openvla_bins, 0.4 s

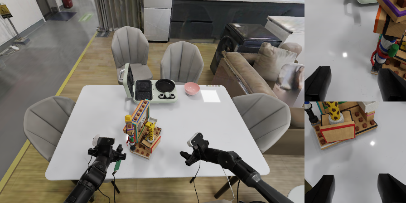R 171 236 733, -52 11 85, 73 -46 51, 48. L -185 207 688, 2 -17 98, 99 14 0, 53. Camera 875, 2 -69 -73

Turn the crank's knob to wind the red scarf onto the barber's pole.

162 126 114 136 150 156 147 123 137 126 126 132 133 162
